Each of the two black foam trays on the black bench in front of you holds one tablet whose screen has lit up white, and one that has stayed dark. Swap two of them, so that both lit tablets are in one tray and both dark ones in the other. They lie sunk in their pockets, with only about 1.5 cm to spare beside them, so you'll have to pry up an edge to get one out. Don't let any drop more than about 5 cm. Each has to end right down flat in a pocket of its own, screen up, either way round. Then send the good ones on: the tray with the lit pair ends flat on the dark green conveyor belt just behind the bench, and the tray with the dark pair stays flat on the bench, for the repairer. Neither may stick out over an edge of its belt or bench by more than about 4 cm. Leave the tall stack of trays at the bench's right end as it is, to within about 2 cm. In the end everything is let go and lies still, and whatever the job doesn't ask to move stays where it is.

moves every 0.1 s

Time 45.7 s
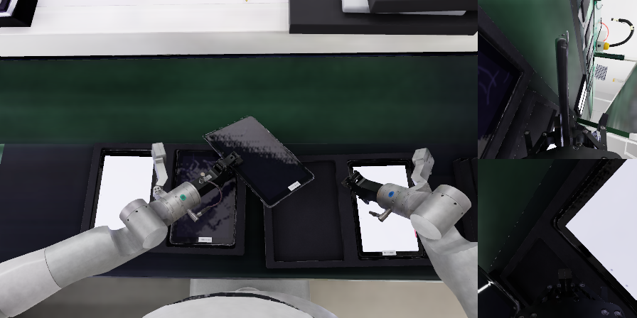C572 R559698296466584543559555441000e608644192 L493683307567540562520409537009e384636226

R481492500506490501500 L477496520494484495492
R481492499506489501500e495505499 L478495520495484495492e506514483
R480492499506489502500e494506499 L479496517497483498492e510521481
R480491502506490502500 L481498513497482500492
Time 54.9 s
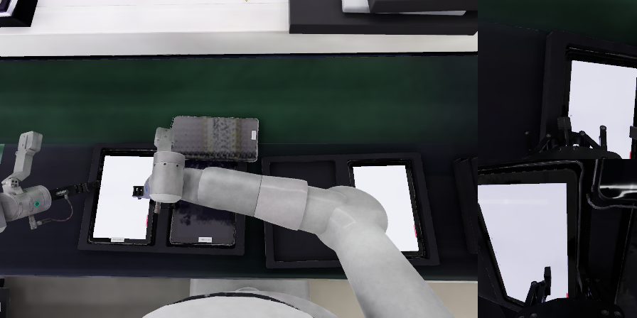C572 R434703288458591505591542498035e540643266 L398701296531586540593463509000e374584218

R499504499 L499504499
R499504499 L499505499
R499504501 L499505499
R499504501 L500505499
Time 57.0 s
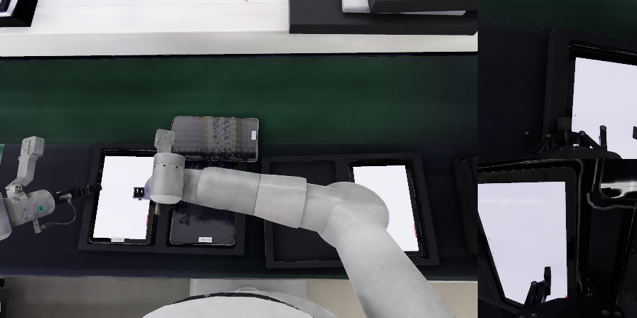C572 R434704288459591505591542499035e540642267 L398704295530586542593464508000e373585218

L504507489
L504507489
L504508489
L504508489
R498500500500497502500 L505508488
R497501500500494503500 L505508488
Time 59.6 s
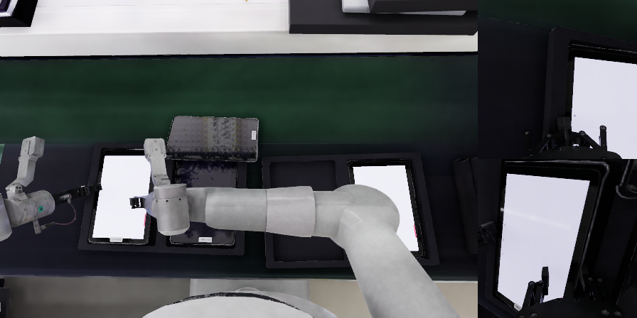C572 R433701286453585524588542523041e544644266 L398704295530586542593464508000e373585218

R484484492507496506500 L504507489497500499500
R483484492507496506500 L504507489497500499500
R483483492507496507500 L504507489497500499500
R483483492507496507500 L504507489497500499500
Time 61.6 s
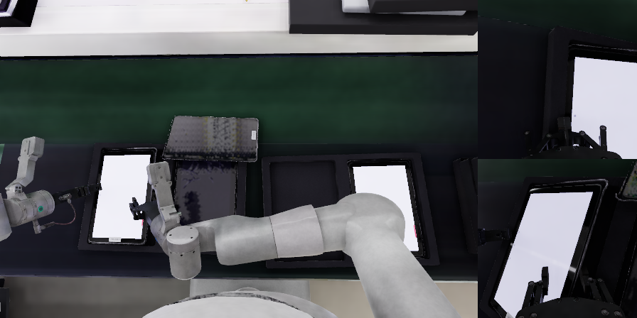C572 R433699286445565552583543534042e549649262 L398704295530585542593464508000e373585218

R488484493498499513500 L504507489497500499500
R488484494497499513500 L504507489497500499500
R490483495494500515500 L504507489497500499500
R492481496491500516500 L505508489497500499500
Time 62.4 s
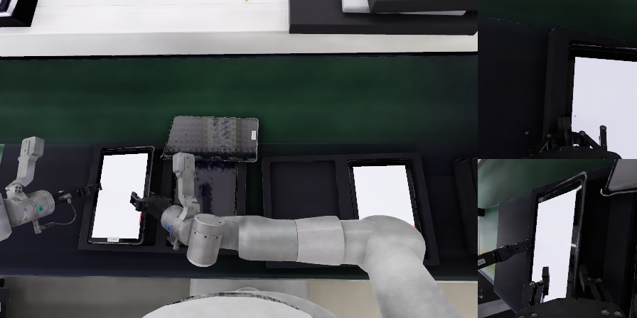C572 R433693287431558544569572513040e559656255 L397704295530586542593464508000e373585218

R492483498487503510500 L505507489497500499500
R493484499487503510500 L504507489497500499500
R493484499487503510500 L504507489
R496487500487503510500 L505507489
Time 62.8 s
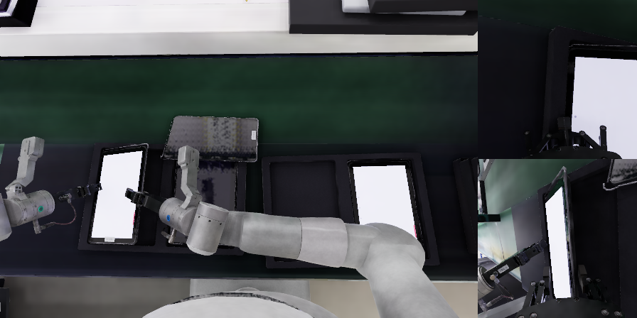C572 R431688287426556536559581495037e559658253 L397704295530586542593464508000e373585218

R493493501494500507500 L505507489
R492500502501498504500 L504507489
R492502502503498502500 L504507489
R493502500503499501500 L504507489
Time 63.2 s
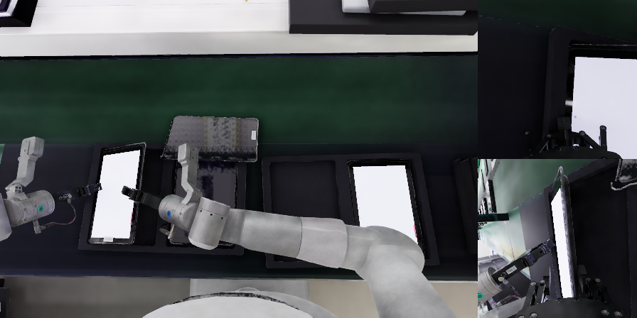C572 R428688288423553535555584495037e559658252 L397704295530586542593464508000e373585218

R492502500503498500500 L504507490
R491502500503498500500 L504506490
R491501501504498501500 L504506490
R493500500503498501500 L504506490
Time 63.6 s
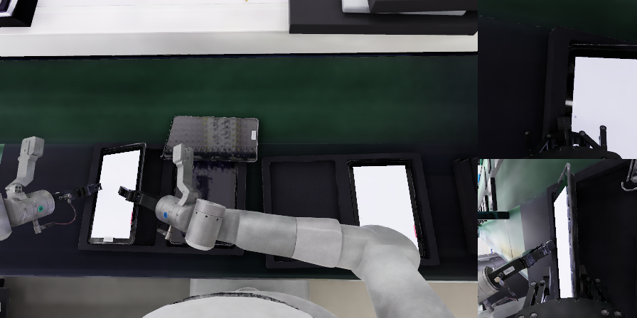C572 R426689289422551536555584500037e557658252 L397704295530586542593464508000e373585218

R496499499 L504506490
R498498499 L504507490
R498498499 L504507490
R498498499 L504507490
R498498499 L504507490
R498498500 L504507490
L504507489
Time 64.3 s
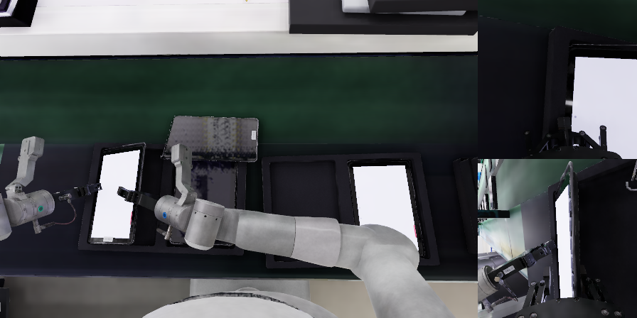C572 R425689289422551536555584501037e557658252 L397704295530586542593464508000e374585218

L504507489
L504507489
L504507489
R500500500500500500490 L504502492
L503497496
R500500500500500500466 L501490494498498498500
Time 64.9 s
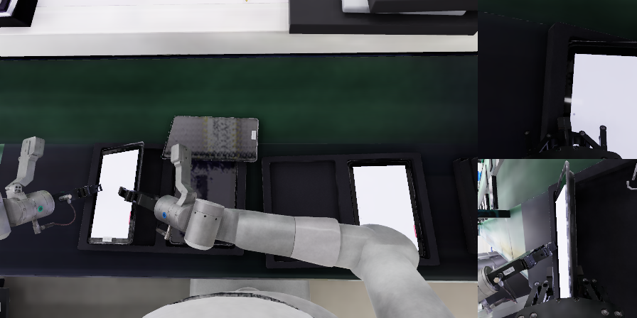C572 R425689289421551536555584501024e557658252 L398703294531586541592463510000e374583218

R500500500500500500471 L498484496501496497500
R500500500500500500482 L493481496502493497500
R501500500500500500492 L492482495502491496500
R510489498500500501492 L494489496501495498500e502491492
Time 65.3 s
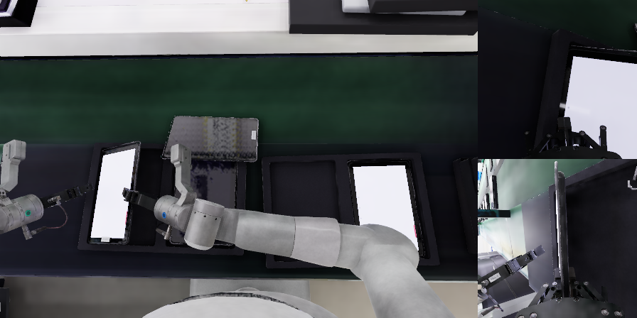C572 R425689288421551535555584501009e558658252 L396696292531584545589458517000e376575219

R518477496500500502492 L498497498e499501491
R529464494500500508492 L501499501
R537458491501500513492
R551472493501500509492 L508499501501496498500
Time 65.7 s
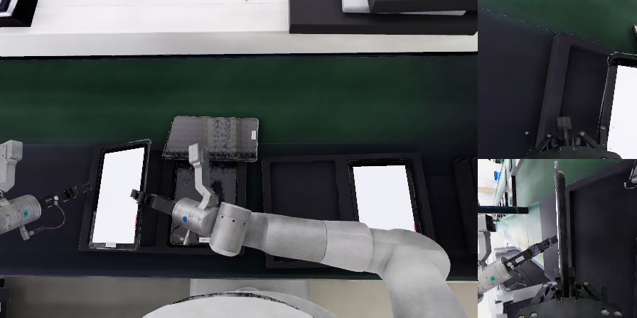C572 R437676284416542534545589503009e572657249 L396696293530583547588457519000e376576216

R559488496 L515499502502493496500
R562496500500501498492 L527498505503490493500e497509490
R562496500500501497492 L534497507504486492500e495513488
R562496500501500497492e553478471 L539495509505485491500
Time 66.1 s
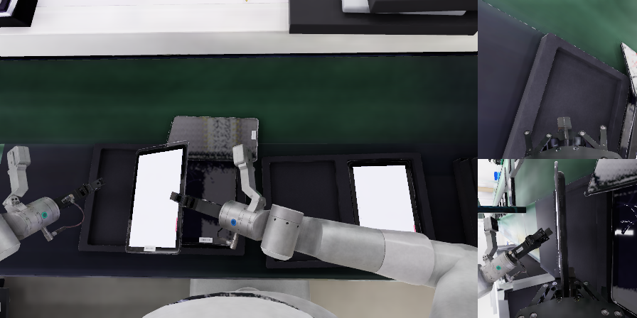C572 R461673283416543533546589502009e594650242 L406695295529578556580448531000e375579214

R562496501501500497492e552474466 L539495508505485491500
R562497500 L539496507505485491500
R562497499500500497492 L540496506504486490500
R564499499500500496492 L540497506504486490500
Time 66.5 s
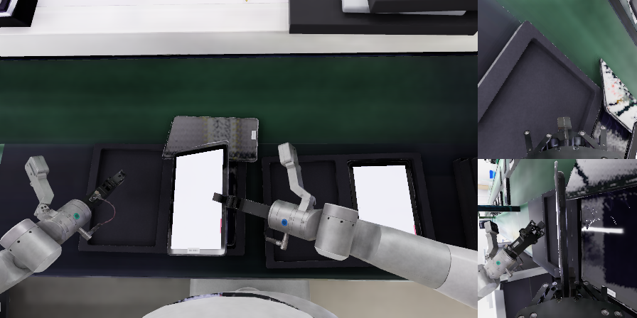C572 R484672282417545532549587503009e613636230 L421693299524570567565437543000e373588213

R564498500501501496492 L540497507504485491500
R564498500501501496492 L542498506504485490500
R563499499500500496492 L543497506505485490500
R564499499500500496492 L544497505504485490500
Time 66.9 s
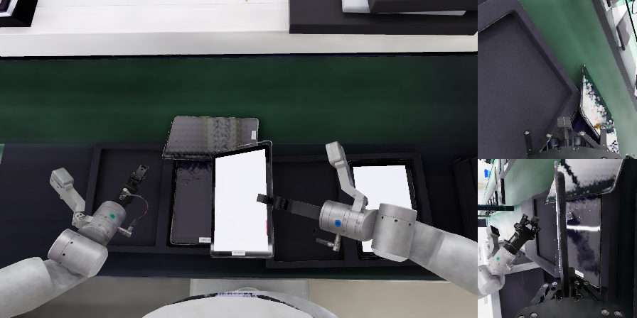C572 R508670280418548531551586504009e625612217 L436692302516563576546427551000e373608212

R564499500501501495492 L546498504504485490500
R565500501501501495492 L546499504505485490500
R565500500500500495492 L548500503504485489500
R557505500500501492492 L548501503503485489500
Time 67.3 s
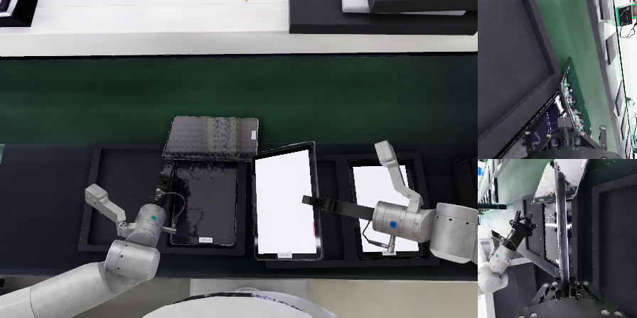C572 R532670280421552531556583505009e627591208 L453692303506556582525419554000e383636213

R549511501500502488492 L547501504504485490500
R523515501500501487492e497485500 L542501503504487491500e550555502
R504517502501501486492e501501507 L537501502503489492500e549546495
R492513498500500491492 L524504500501491494500
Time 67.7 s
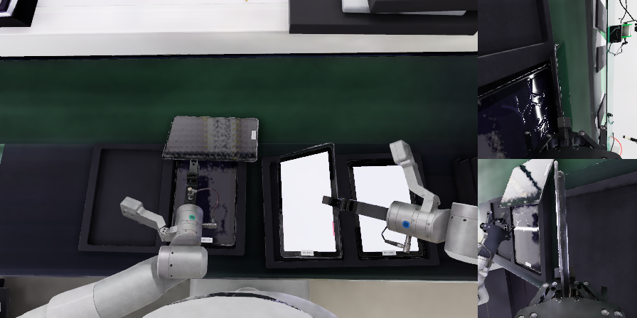C572 R541677280433566532571570504009e626585207 L468691305496551586506414551000e400657214

R491509497499499495492 L518503500500495496500
R495503501 L508502500e516511491
R497499501 L503501500e509506490
R498498501 L499503498
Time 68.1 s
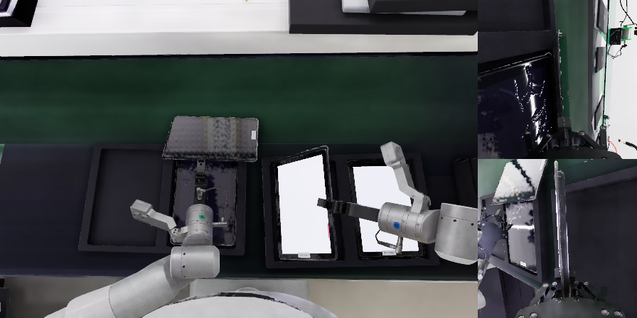C572 R539679280435569532573568504009e626588208 L471692305495551586502414551000e406661212

hold
hold
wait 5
R499502500 L499500502500499500540
R498504500 L499501504500499500540
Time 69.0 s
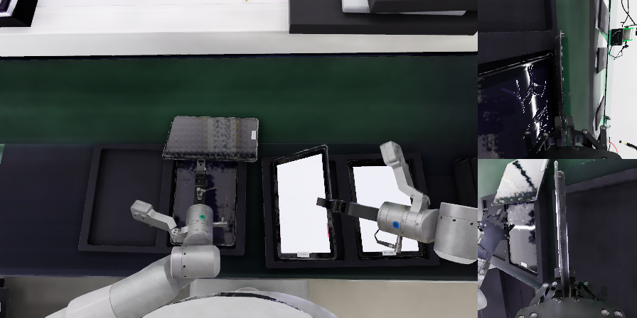C572 R539678280434569532573568504009e626589208 L471692305495552585502415552017e407661212

R497510500 L499500506501500500540e510506487
R498514501 L499500506501500500525e513507482
R498514500 L498503503499499500513
R498511500 L499502504499499500505
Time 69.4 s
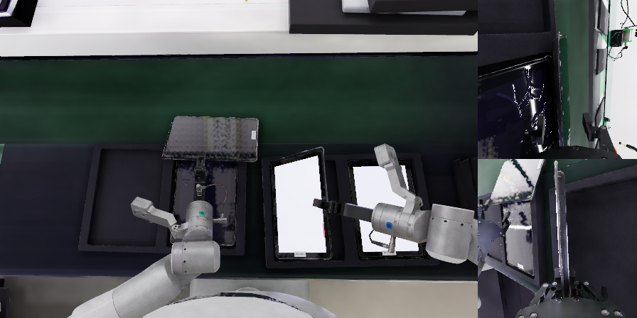C572 R538683280434568532573568504009e627593210 L470692307494552585502414552051e411663208

R498508500 L499500506e512505487
R498505500 L499500506e516506481
R499503500 L499505508
L500506513
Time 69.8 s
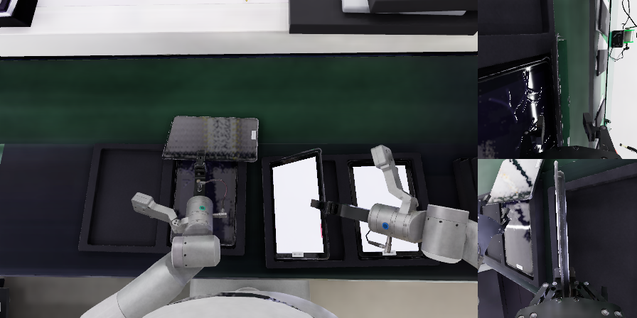C572 R537684280434568532573568504009e627595210 L470694310494552585502415552052e415665204

L500504517e514506499
L500504518e516506497
L500505514
L500504512
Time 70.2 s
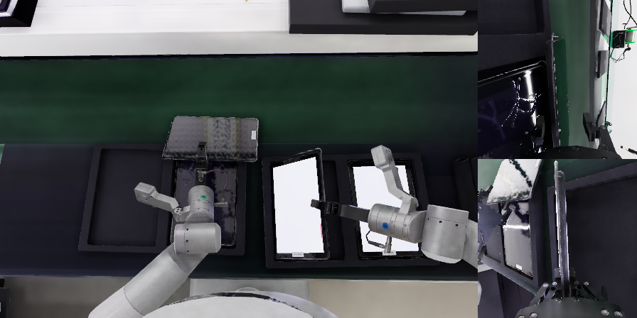C572 R537684280434569532573568504009e627595210 L470696316494552585502415552052e420667205

L500501510
L500501508
L501500504e506502497
L501499502e505501495
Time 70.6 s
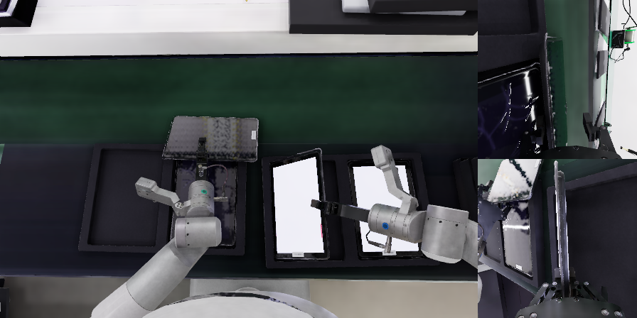C572 R537684280434569532573568504009e627595210 L471696319494552585502414552052e421668206

hold
hold
hold
R500500500501500500540 L500500500501500500460
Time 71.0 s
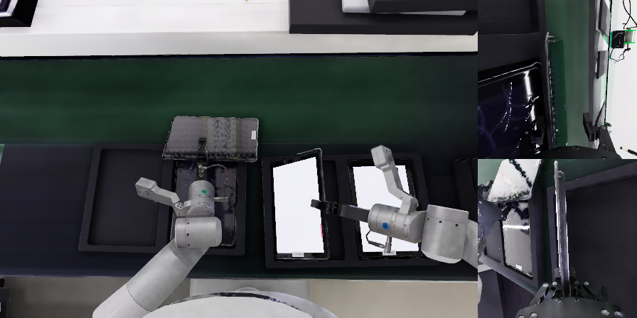C572 R537684280434568532573568504012e627595210 L471696319494551586502414552047e422668205

R500500500501500500540 L500500500501500500460
R500500498500500500540 L500500500500500500460
R500500498499500500536 L500497501500500500477
R503505500497500499523 L500498501500500500490
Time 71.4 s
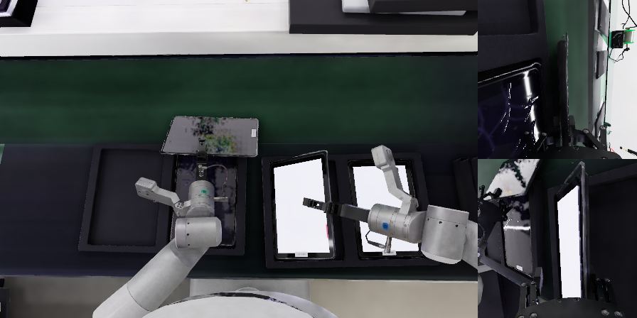C572 R537685280435569532573568503063e627595210 L470696319494551586502414551010e422668205

R506510501496500498512 L500501500500500500491
R509516505493501498500 L500501500500500500491
R512521507491502498500
R511522507491500498500 L500495498
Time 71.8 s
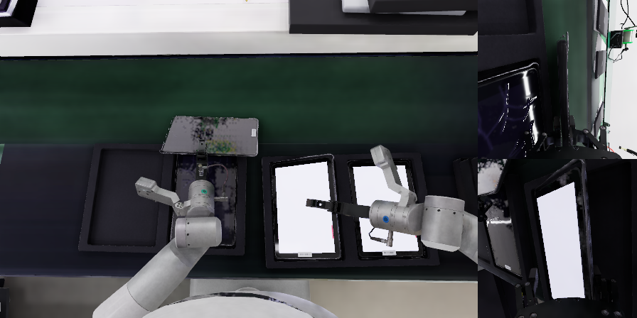C572 R541692280437574523576565495071e627601212 L471695319494551586502414551009e422668205

R510522507492498498500 L500488498
R509520505494495498500 L498478500e500500500
R508519503495493498500 L496469502e500500502
R509510502497492497500 L490462504502504500492
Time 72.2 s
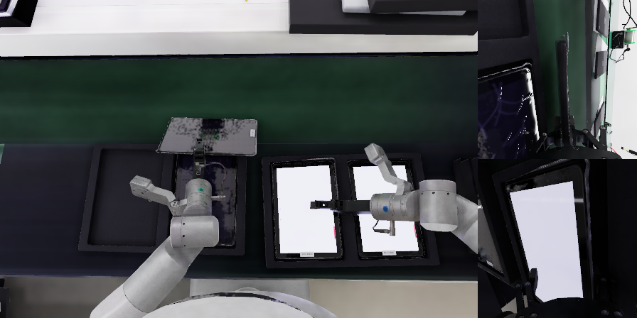C572 R545701280439579510579562495071e626609215 L470689318495554584503416554009e420667206

R509502503498493496500 L487461505502509501492
R515486502499496497500 L481469504502515503492
R520473500 L480477502501519503492
R518478480501498500500 L477484500501520505492
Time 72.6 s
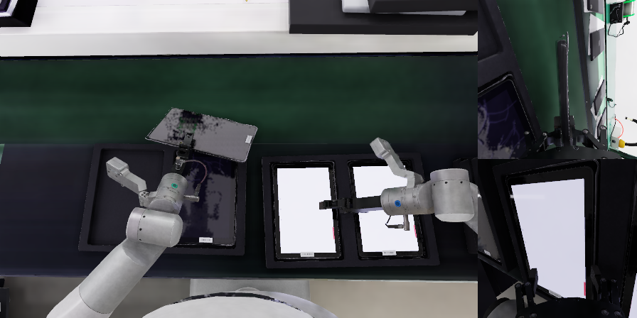C572 R550695278440580506580560499071e627605214 L464681317514556582517417554009e405659206

R512490459501497500500 L477485501501520505492
R507500444499497500500 L478487500500520505492e463466491
R507502441498497500500 L477487500501520505492e467466493
R506504441498498500500 L477489500501520504492
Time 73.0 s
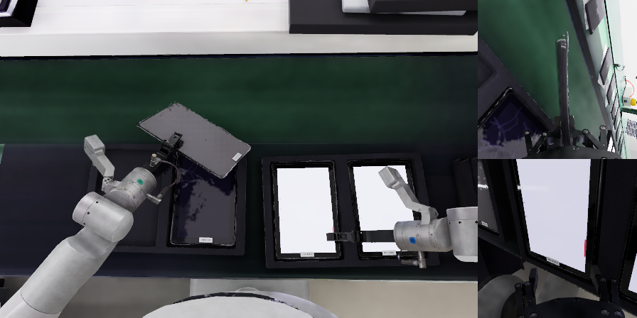C572 R552693259438578504578562503071e626587208 L458678316536559573537420547009e390646203

R506505442498499500500 L476492500500520505492
R504509445498499500500 L476492499499520505492
R504512449498499500500 L476491498499520505492e486478502
R502514469 L474492496499520504492e491484503
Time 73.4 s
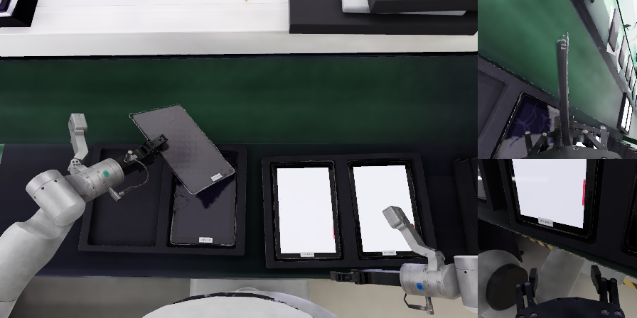C572 R553697239437578502578563504071e624577207 L449676313552564557554424535009e381633204

R502516489499500498500 L474492495499519503492
R501514501 L472492493499519504492
R500510501 L471492491499520504492
R501505500 L466493485499520503492
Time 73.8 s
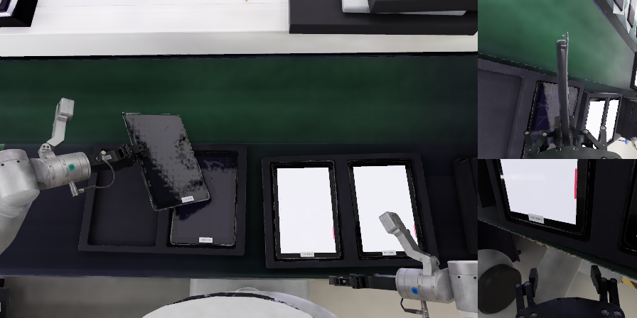C572 R553701238438579502579562504071e625580208 L439675307564568537566428519009e377624207

R501502500 L462495480499520503492
L459497474499520503492e489464505
L458496472499520503492e485437510
L461500470497518504492e487431515
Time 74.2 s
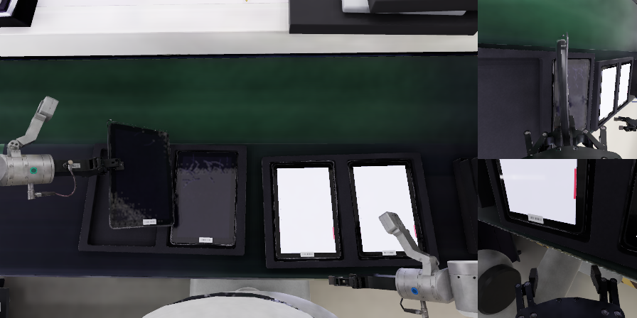C572 R553701238438579502579562504071e625581208 L425674299568571521572430502009e373614209

L464505469496517503492e493446514
L476507479496512502492e497476510
L488507489498506501492e500496505
hold
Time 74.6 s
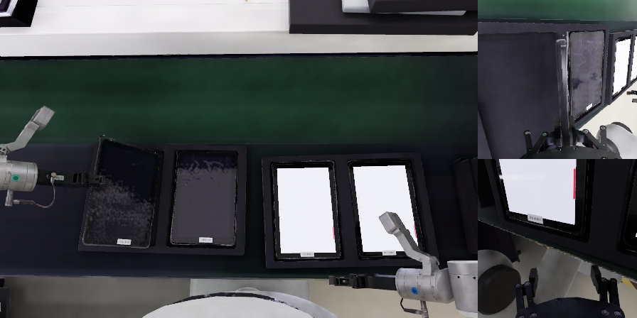C572 R553702238438579502579561504071e625581208 L417678292567574509574433495009e372604212

L502496503
L501497502
L501497502
L502496502
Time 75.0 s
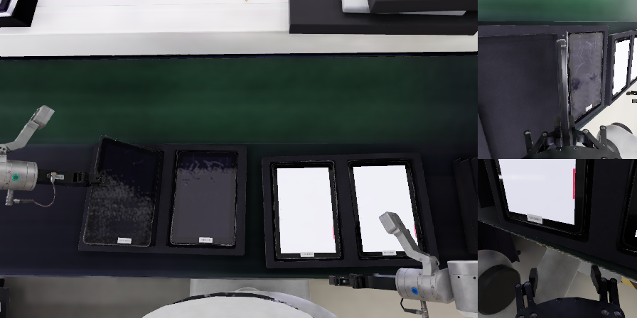C572 R553702238438579502579561504071e625581208 L417677292567573509574433495009e372605212

L502497501
L500498501
hold
hold
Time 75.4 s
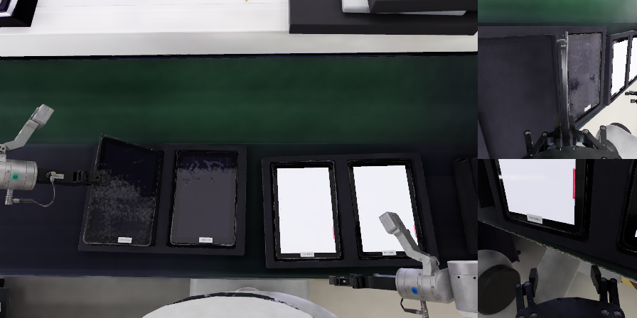C572 R553702238438579502579561504071e625581208 L417677292568573509573432494009e372605212

hold
hold
R500502501 L500502501
R500503502 L500504501
R500504504 L501509501
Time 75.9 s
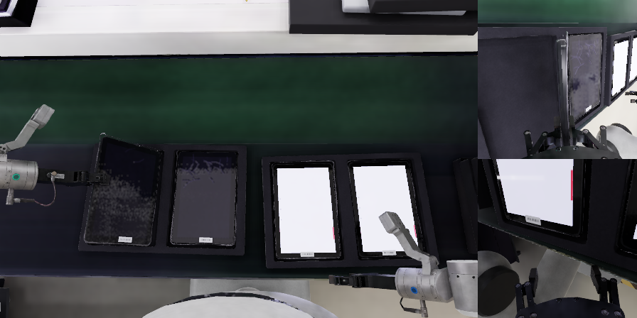C572 R553703239439579502579561504071e625582208 L417678293568573510574432494009e372607212

R500505506500500499500 L501512501
R499505507 L502511501
R498503507 L503508501e500499504
R499502506 L503505501e499494504
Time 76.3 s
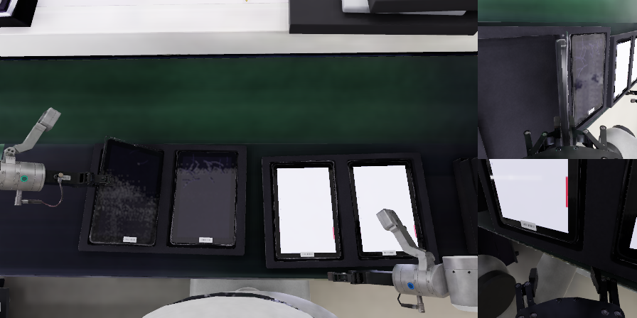C572 R553705240439580502580560504071e626585208 L418682293568572509573432495009e373609213

R500501504 L500503501
R500500503
R499500502
R499499502
R499499502
R500499502
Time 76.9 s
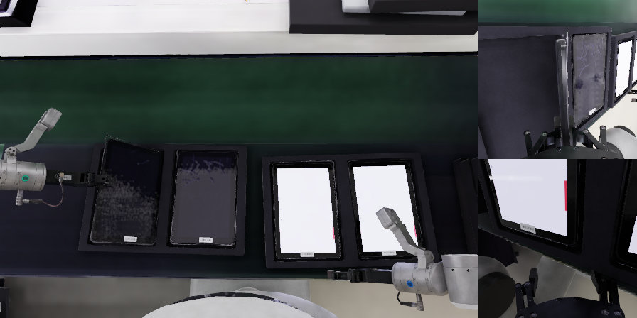C572 R553705241439580502580560504071e626585208 L418682293568573509573432495009e372608213

hold
hold
hold
R500500502 L500500499500499500540
R500500504 L500500499500499500540
